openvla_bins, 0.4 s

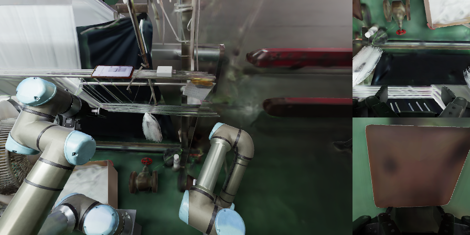R 205 550 1257, 1 58 82, 17 -81 57, 65. L -353 -8 719, 2 18 98, -100 -3 2, 88. Camera 1341, -2 -63 -77

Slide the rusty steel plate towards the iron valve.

111 130 127 127 135 133 191 128 128 128 128 128 128 255
